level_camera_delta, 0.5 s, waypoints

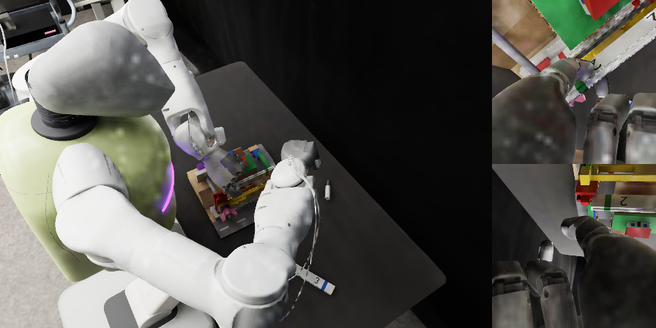R 138 802 618, 20 88 43, -35 48 -81, 21, tips -40 -78 198, -37 -105 196, -20 -74 103, 1 -77 96, 20 -84 87. L -29 902 600, 44 87 24, 62 -10 -78, 8, tips -40 84 194, -39 100 194, -20 74 102, 0 76 96, 18 82 86. Camera 1023, 0 80 60, 100 0 0

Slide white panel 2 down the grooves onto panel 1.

R500500500500500500502t500499500i500501500 L500508500500500500492t500500500i500500500
